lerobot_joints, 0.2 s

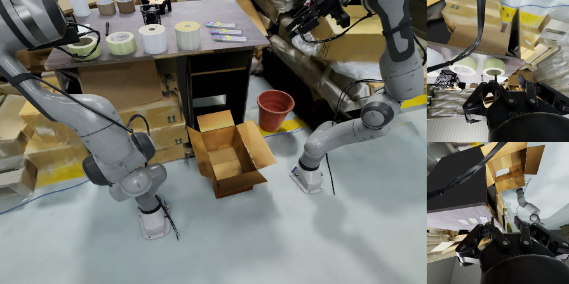R joints 30 -39 -1 -81 28 80 -27, 175 -228 837, 22 67 -71, -95 31 0, 58. L joints 14 -33 6 -63 -4 73 9, 253 571 880, 67 12 -73, -17 98 0, 60. Camera -572 286 1195, 62 -18 -76, -27 -96 0
{"right_j1.pos": 30.3, "right_j2.pos": -38.5, "right_j3.pos": -0.7, "right_j4.pos": -80.7, "right_j5.pos": 27.8, "right_j6.pos": 79.5, "right_j7.pos": -26.6, "right_grip.pos": 66, "left_j1.pos": 14.1, "left_j2.pos": -32.9, "left_j3.pos": 5.6, "left_j4.pos": -63.5, "left_j5.pos": -4.1, "left_j6.pos": 73.0, "left_j7.pos": 8.7, "left_grip.pos": 69}

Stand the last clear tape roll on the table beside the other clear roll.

{"done": true}
